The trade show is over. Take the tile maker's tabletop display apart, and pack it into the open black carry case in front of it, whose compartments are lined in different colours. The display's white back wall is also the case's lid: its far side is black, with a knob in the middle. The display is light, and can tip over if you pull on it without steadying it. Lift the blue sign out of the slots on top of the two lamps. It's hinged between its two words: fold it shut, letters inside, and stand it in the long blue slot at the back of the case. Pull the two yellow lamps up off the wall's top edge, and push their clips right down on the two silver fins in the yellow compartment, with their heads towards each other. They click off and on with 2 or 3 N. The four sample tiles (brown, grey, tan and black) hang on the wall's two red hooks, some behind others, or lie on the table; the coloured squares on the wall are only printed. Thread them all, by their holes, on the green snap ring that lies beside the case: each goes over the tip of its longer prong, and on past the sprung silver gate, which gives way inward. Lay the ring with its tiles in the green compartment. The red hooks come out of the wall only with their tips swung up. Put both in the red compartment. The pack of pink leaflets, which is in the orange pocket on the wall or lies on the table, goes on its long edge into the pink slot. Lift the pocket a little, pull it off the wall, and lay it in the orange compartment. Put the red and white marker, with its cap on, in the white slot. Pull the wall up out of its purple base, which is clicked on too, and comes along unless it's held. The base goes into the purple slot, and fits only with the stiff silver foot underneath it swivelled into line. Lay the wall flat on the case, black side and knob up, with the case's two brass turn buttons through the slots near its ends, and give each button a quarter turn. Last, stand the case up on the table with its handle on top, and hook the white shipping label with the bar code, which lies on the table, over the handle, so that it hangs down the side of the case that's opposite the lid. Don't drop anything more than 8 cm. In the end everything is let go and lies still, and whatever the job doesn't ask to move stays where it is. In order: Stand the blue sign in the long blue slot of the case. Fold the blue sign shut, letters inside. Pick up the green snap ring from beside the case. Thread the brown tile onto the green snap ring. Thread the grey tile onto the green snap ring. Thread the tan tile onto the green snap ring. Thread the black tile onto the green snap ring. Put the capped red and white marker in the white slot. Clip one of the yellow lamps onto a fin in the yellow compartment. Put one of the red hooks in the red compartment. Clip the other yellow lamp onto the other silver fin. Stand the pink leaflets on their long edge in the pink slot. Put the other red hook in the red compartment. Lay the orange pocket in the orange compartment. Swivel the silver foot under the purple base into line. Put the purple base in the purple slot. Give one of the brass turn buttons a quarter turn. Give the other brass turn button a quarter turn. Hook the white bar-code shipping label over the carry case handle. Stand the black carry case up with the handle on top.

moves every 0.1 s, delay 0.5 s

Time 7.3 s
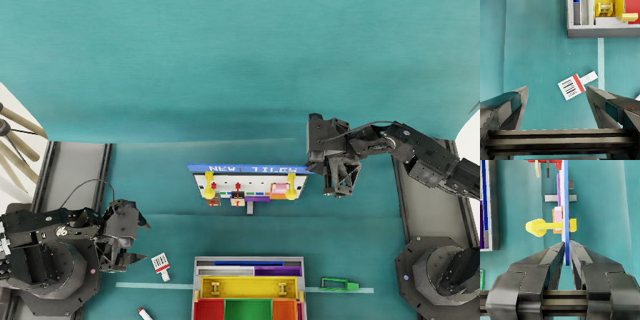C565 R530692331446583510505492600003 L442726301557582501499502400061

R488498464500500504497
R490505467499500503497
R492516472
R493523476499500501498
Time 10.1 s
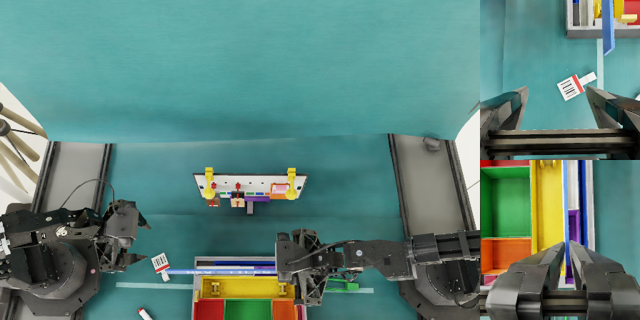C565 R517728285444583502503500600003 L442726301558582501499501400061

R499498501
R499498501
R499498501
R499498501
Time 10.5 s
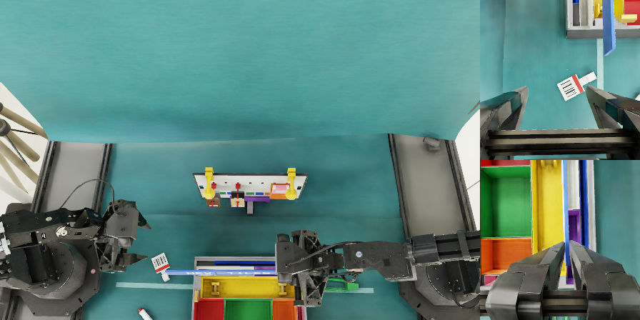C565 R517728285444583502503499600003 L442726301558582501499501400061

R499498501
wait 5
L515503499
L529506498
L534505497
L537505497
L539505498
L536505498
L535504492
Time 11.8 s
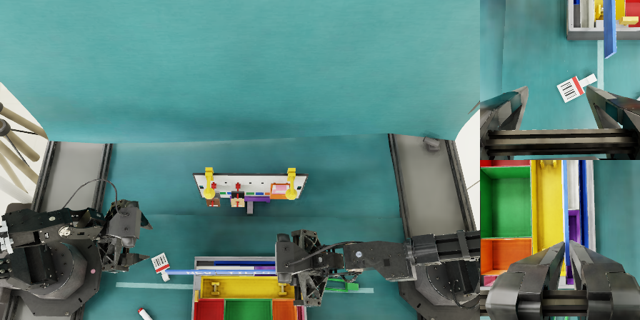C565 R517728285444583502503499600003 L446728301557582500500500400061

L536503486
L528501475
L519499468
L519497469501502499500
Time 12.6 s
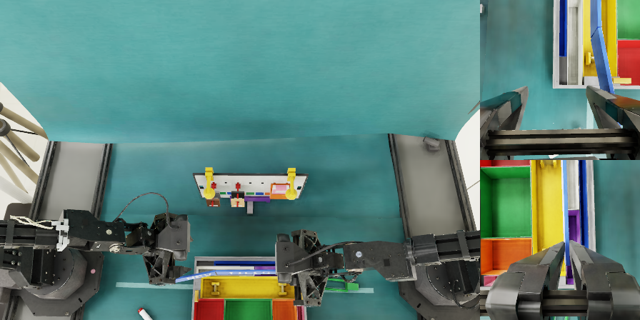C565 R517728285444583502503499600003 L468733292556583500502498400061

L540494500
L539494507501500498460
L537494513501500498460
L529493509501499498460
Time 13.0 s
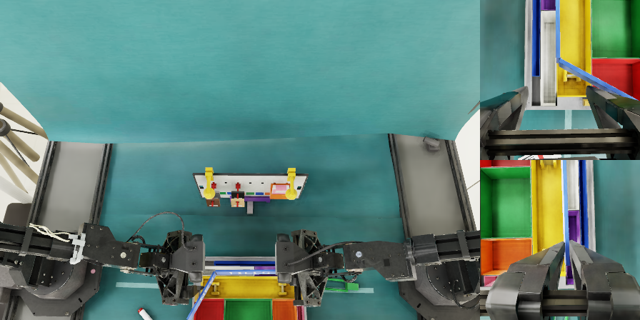C565 R517728285444583502503499600003 L478733284556583500500499400061

L522492504500499497478
L513492500500500498492
L508490500
L507489501500500496500
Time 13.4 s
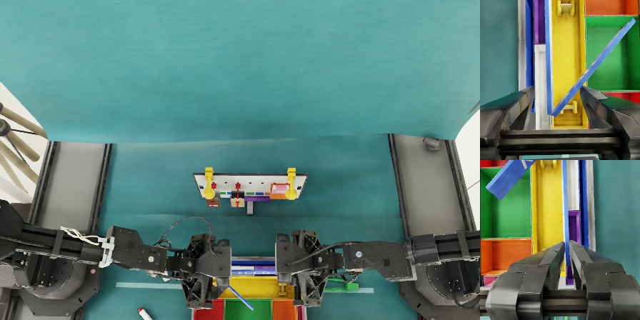C565 R517728285444583502503499600003 L491734284556583499498500400029

L507488500500500496500
L507489500501500496500
L507488500501501496500
L506488501501501496519
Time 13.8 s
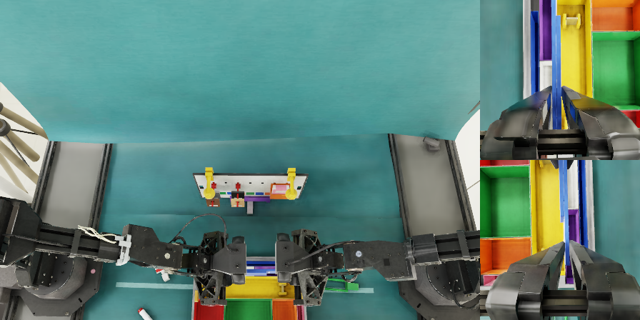C565 R517728286444583502503499600003 L494735285555584499499500400008

L506488501500500496519
L505489501500500496512
L503492501
L501493500
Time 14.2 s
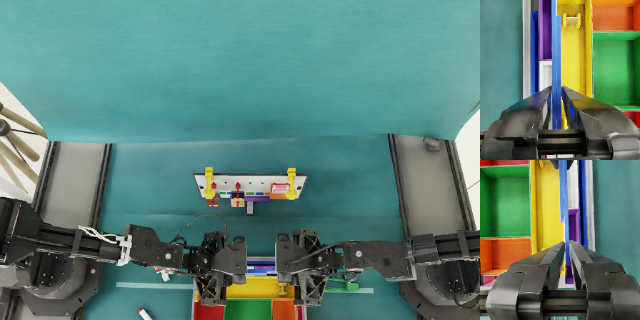C565 R517728286444583502503499600003 L494735285554584500500500400008

L501494500
L500496501
L500484500
L500469500
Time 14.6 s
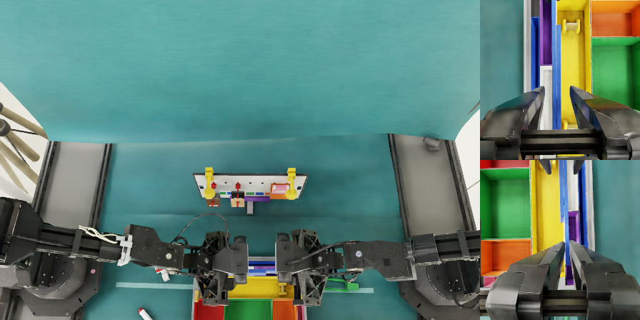C565 R517727286443582502503499600003 L496733285556583500500500400026

L500474500
L500473500
L500470500
L500475500
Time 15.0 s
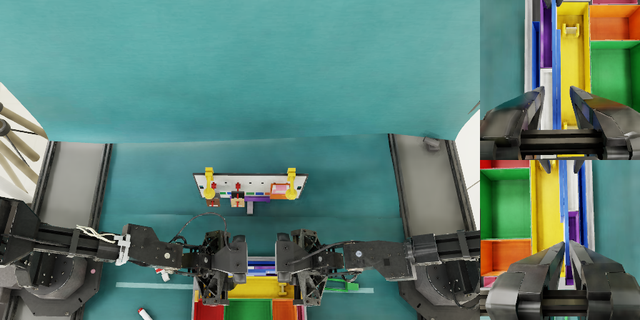C565 R517727286443582502503499600003 L496731285558582500500500400026

R499505509 L500488500
R498509516502501500497 L500497500
R498512521502502500497
R500514520502502499497
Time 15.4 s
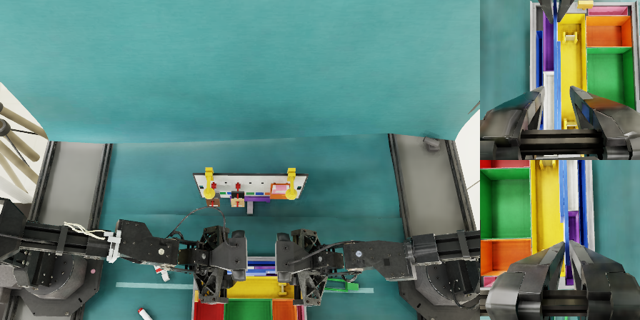C565 R517727286444583502503499600003 L496720285558582500500500400026

R502513513501502498497
R503515508500502497497
R504517504
R504518504
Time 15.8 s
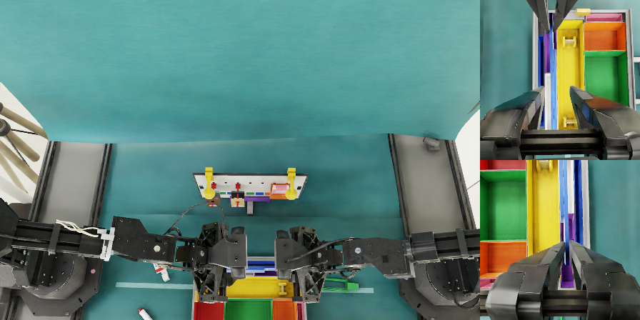C565 R516728289442582503502498600003 L496717285558582500500500400026

R505518504
R506518503
R505517503
R505515503
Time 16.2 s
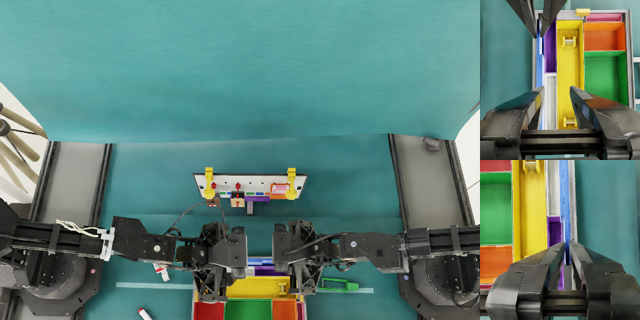C565 R515730292442581505504497600003 L496717285558582500500500400026

R506513503
R507511502
R507511502
R506510502
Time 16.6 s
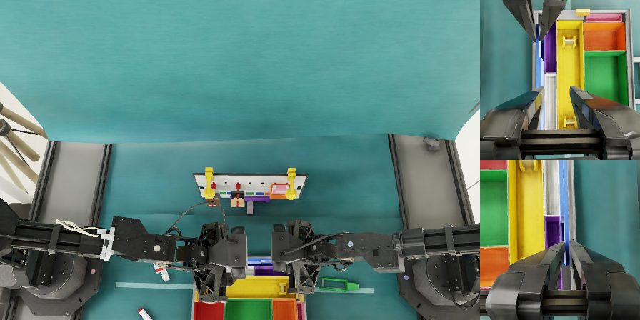C565 R515733292442581505503496600003 L496717285558582500500500400026

R506510502
R504507502
R503504501
R501502500
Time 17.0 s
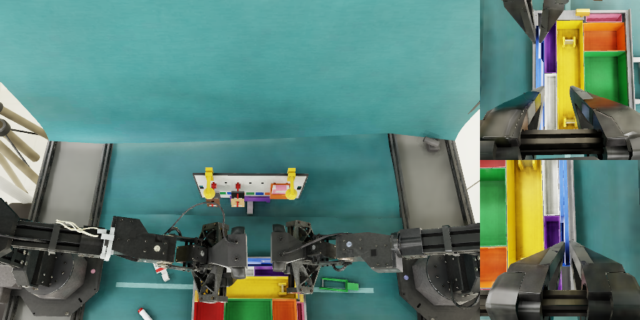C565 R515733293442581505504496600003 L496717285558582500500500400026

hold
hold
hold
hold
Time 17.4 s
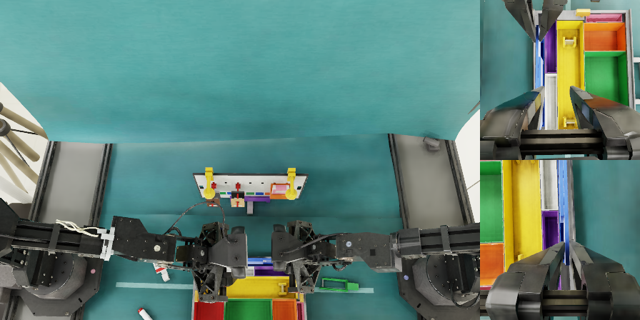C565 R516736293444583505504497600003 L496717285558582500500500400026

R499502500
R498505501501499500497
R497507501
R498507501
R499505501
R499502501
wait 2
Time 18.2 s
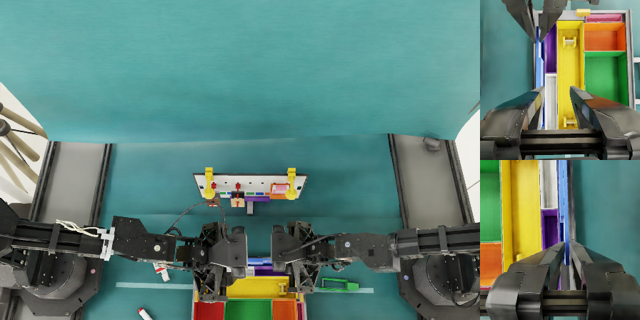C565 R516737293444583505503496600003 L496717285558582500500500400026

hold
hold
hold
hold
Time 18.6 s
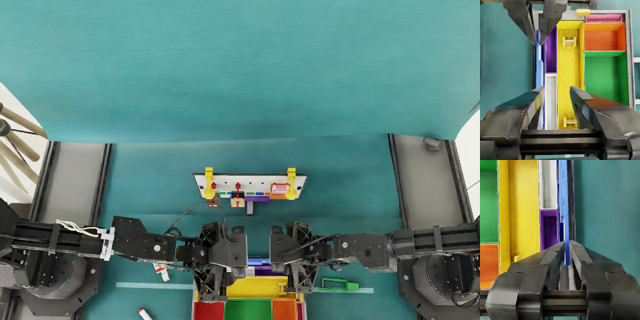C565 R515739293444583505503496600003 L496717285558582500500500400026

R500501500
R500504500
R500506500
R501507500
R501508500
R500508500
R501506500
R501507500
R501507500
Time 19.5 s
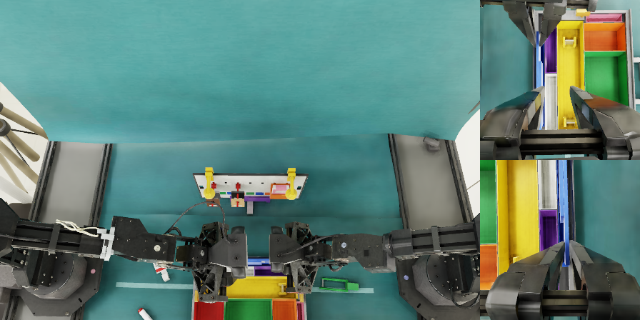C565 R515740294444583505503496600003 L496717285558582500500500400026

R500506500
R500503500
hold
hold
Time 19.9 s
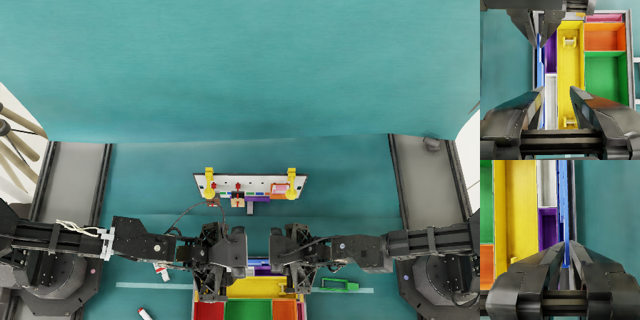C565 R515742294444583505503496600003 L496717285558582500500500400026

hold
R501500500500500500514 L497502505503493497520
R501500500500500500507 L495503509505486495520
L492505510508484494512
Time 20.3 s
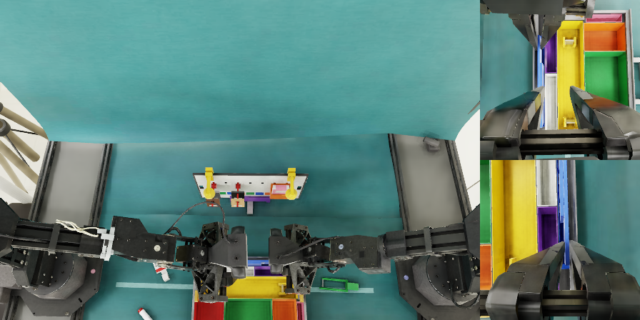C565 R515744294444583505503496600003 L496717285558582500500500400026

L491504508509485493500
R500486500 L490504510510484493500
R500472500 L490503511511484493500
R509464497499500499526 L490504512512484494500
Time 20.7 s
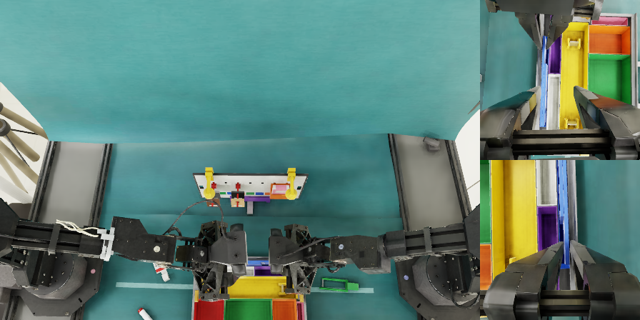C565 R515744294444583505503496600012 L496717288559580507511501401044

R516463495499501498526 L490505513512484494500
R526477492499502496515 L490508512510486496500
R533492490499502495500 L491509511509487497500
R538503486499501493500 L491508510508488497500
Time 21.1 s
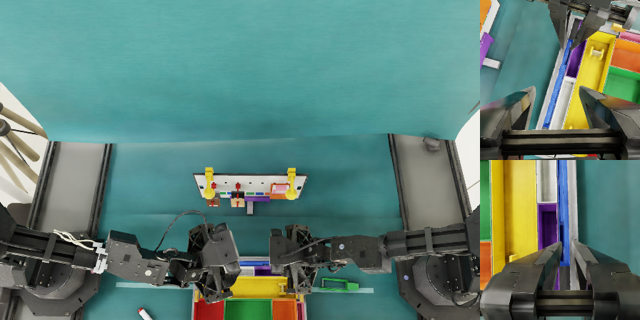C565 R517742293446584505503496600010 L494718291562573528535506406046

R540506485498501493500 L491508509508488497500
R540506486499501492500 L491508509508488497500
R540507487499501492500 L491507509508488498500
R540507487499501492500 L491506509508488498500
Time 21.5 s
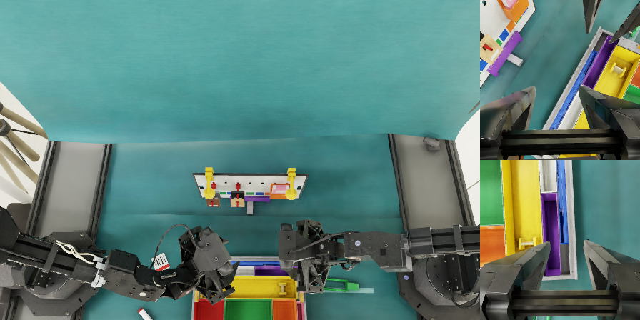C565 R525734292450586505506497600035 L492719295561565546553510416046

R541508487499501492500 L492505508508488497500
R540508487499501492500 L494503508508488496500
R541509487499500492500 L495503507508488495500
R541509487498500492500 L495501508507488495500
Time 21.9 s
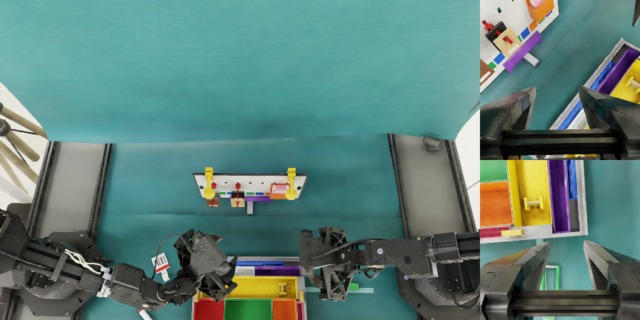C565 R539736288458591505509499600035 L490721298555559559567511427046

R541510488498501492500 L495501508507488496500
R532521490499501493500 L493502509508485495500
R522531492500500494500 L492502510509483494500
R511524496500500497500 L491503511510481493500
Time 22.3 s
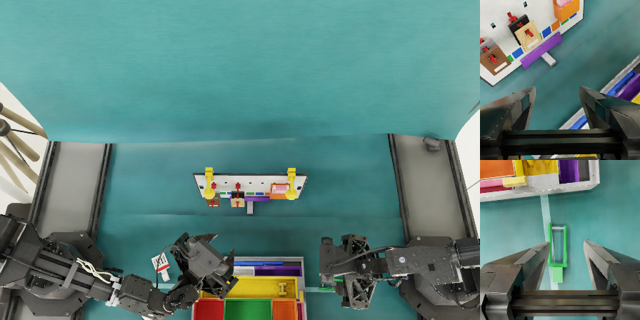C565 R553739284466594504511500599035 L488723301547552571578512439046

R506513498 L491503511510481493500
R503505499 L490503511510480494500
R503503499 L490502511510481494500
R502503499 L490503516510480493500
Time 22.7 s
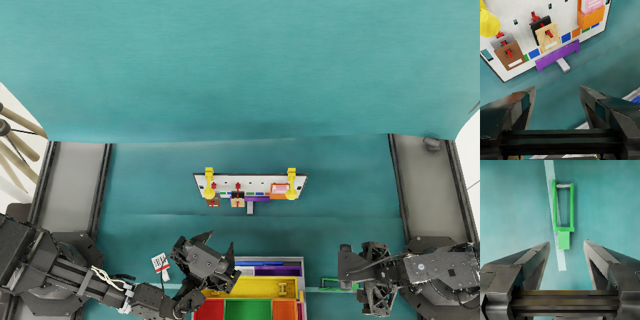C565 R564745281473596503513501599035 L486724305536544582589510456046

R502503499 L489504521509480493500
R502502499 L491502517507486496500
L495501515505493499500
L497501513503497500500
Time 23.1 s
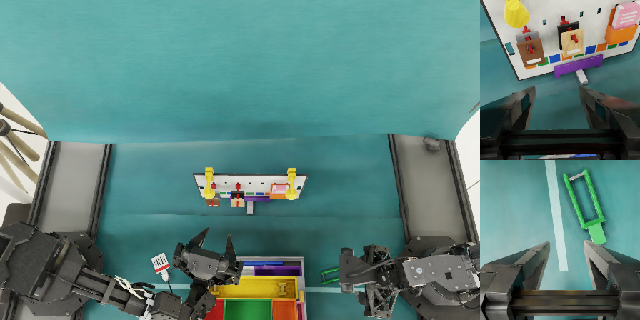C565 R565747281473596503513501599035 L483725308519534592597505478046

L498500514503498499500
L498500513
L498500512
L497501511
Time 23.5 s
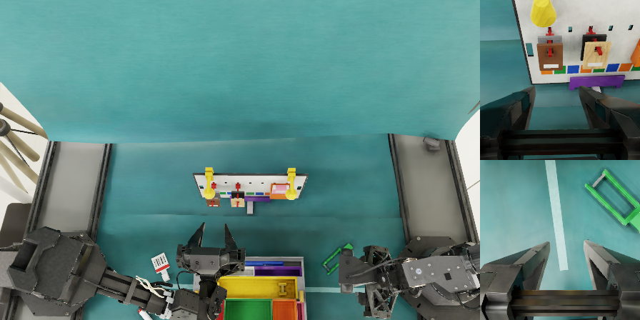C565 R565748281474597503513501599035 L481727314504528596600500496046

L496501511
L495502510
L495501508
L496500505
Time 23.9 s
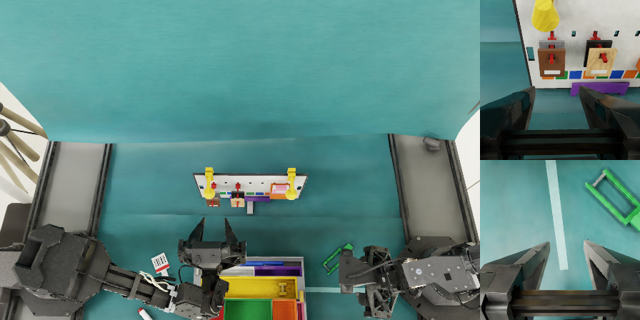C565 R565748281474597503513500599035 L481728317503527596600499497046

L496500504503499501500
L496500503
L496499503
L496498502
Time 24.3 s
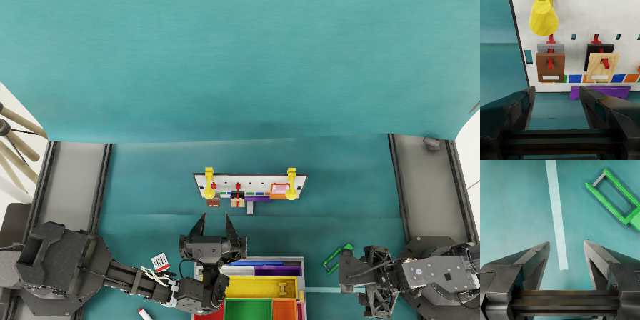C565 R565748281474597503513500599035 L482728320503527596600498497046

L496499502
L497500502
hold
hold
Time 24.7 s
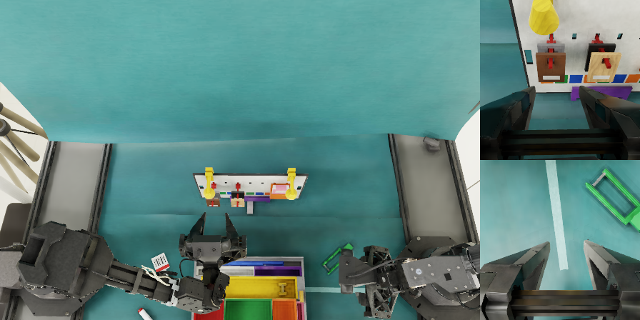C565 R565748281474597503513500599035 L481729320503526596600498498046

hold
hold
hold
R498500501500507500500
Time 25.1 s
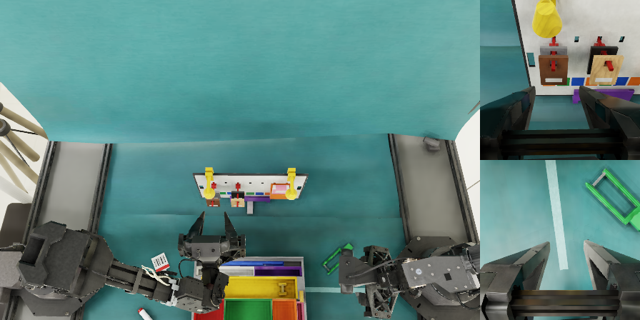C565 R565748281474597503513500599035 L481728321502525597600499498046

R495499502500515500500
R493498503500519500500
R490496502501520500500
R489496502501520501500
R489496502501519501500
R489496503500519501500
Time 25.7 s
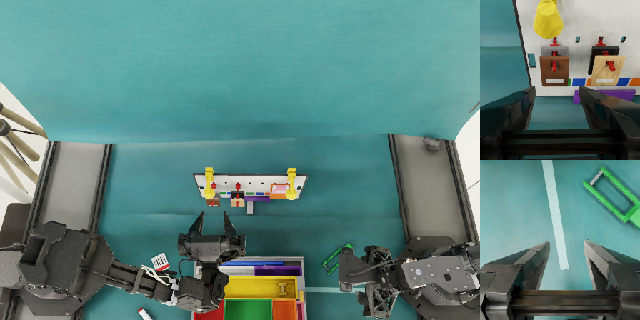C565 R566748281476597505523501597035 L481728321502525597600499498046

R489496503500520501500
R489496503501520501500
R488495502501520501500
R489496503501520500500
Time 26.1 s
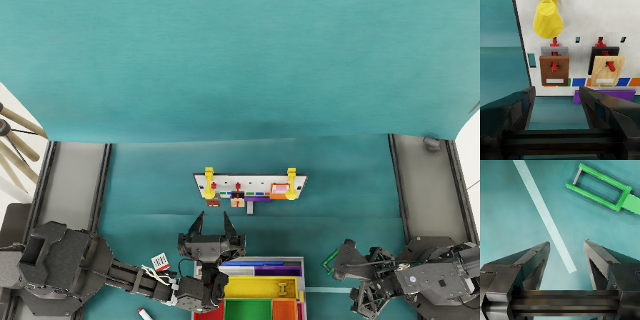C565 R564748282479597512548500588035 L481728321502524597600499498046

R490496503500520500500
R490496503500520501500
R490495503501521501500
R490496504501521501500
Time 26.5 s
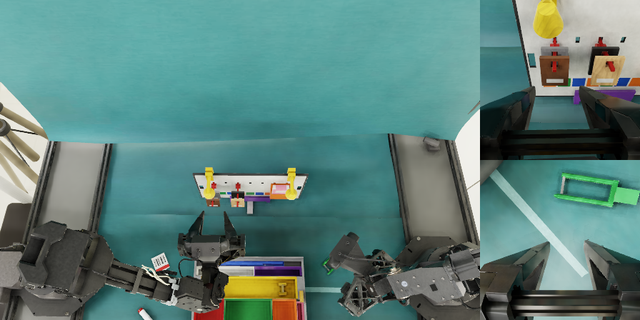C565 R561748284483597518570500571035 L481728321502524597600499498046

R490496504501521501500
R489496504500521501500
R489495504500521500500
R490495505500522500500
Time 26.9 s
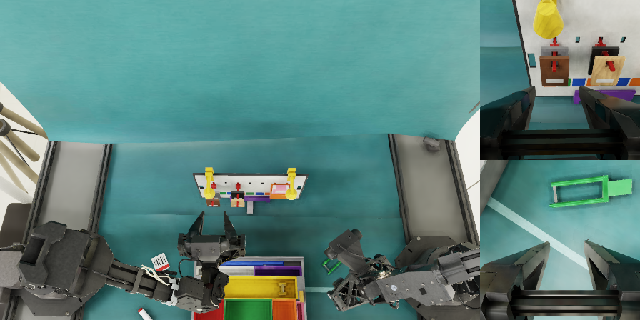C565 R559748285488597521586499550035 L481728321502524597600499498046

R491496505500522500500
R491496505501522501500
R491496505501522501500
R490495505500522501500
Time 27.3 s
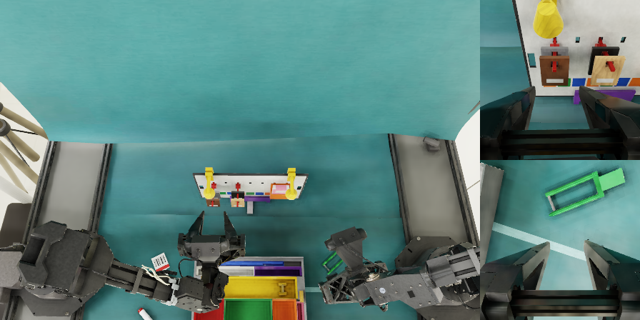C565 R556747285494597524596499526035 L481728321502524597600499498046

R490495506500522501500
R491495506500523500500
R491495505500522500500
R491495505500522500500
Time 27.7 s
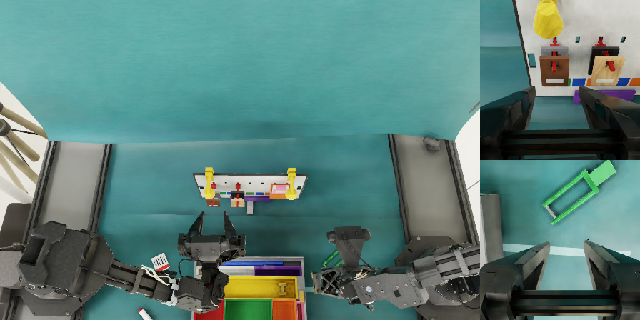C565 R554747286501597526600499499035 L481728321502524597600499498046

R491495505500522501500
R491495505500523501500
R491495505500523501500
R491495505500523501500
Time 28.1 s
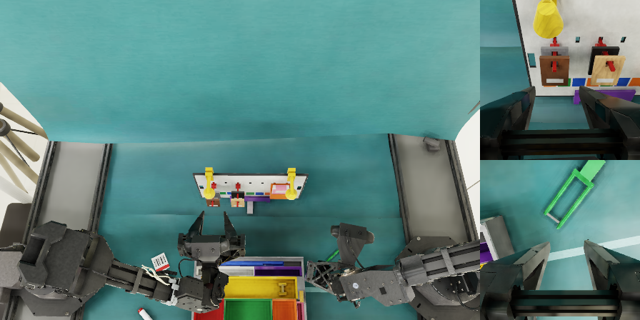C565 R552747287508597524596499472035 L481728321502524597600499498046

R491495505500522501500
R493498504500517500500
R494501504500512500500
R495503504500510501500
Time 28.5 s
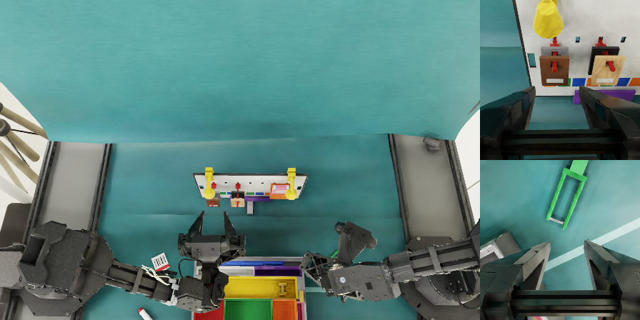C565 R550746288515597522585499447035 L481728321502524597600499498046

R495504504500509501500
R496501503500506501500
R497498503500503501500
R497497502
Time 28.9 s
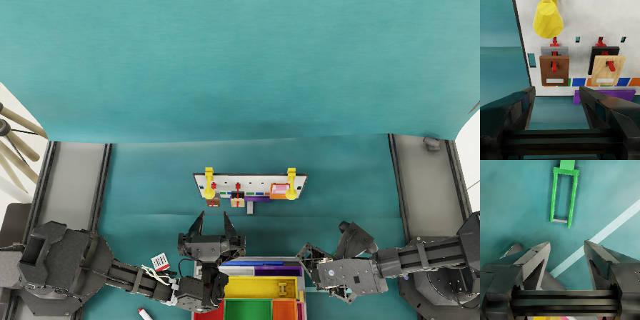C565 R548747289519596518572499430035 L481728321502524597600499498046

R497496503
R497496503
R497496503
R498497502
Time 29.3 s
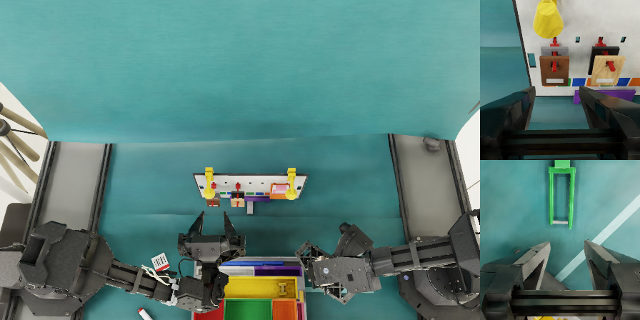C565 R548749289521596517567499426035 L481728321502524597600499498046

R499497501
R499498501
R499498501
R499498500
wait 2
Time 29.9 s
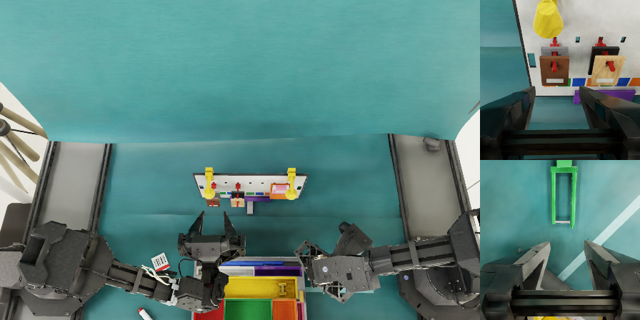C565 R548749289521596517566499425035 L481728321502524597600499498046

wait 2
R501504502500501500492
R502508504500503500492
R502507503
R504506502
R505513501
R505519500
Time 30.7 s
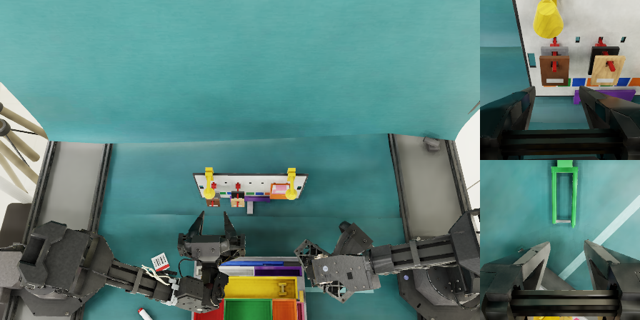C565 R547748290520597517566499425032 L481728321502524597600499498046

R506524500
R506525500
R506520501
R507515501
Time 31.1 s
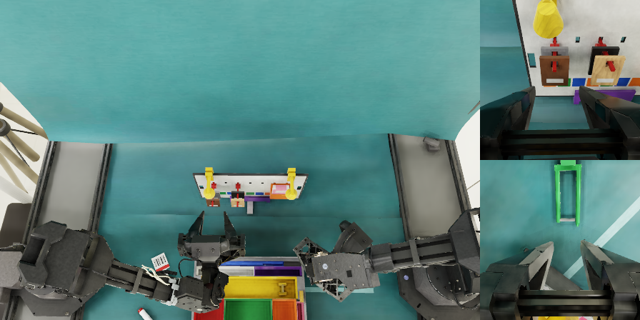C565 R546749290518597516564501423028 L481728321502524597600499498046

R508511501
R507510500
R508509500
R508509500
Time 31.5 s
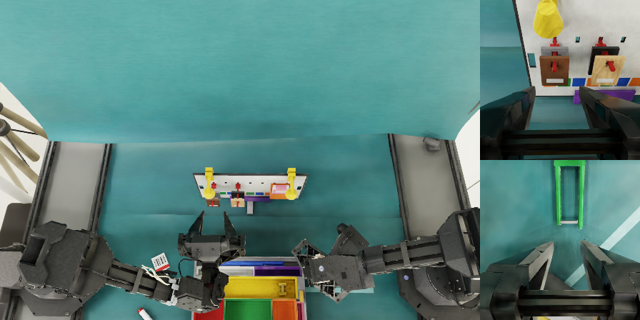C565 R546755290518597516564501423028 L480728321502524597600499498046

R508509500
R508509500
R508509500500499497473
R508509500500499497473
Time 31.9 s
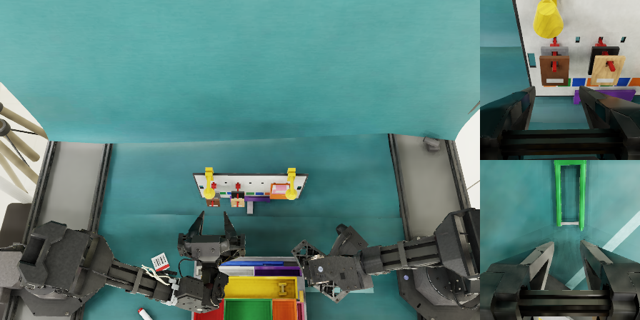C565 R546755290518597516563501423027 L480728321502524597600499498046

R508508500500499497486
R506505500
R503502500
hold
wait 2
